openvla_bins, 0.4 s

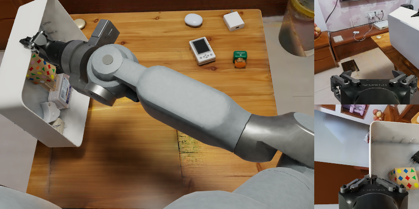R -304 -143 780, -77 -28 57, 41 46 79, 3. L -608 34 746, 39 -38 84, 90 35 -26, 102. Camera 863, -7 -50 -86

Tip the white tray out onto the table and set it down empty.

164 129 126 129 95 146 0 128 128 128 128 128 128 255
